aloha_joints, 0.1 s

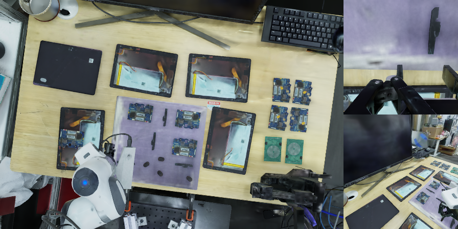R joints 9 4 22 -161 -1 166 -61, 321 196 45, 0 1 -100, -100 -2 0, 59. Camera 522 1 1103, -1 0 -100, 13 -99 0
[0.158, 0.067, 0.382, -2.806, -0.015, 2.898, -1.057, 0.67]

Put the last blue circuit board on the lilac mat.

[0.278, 0.207, 0.385, -2.561, -0.174, 2.773, -0.797, 1.00]
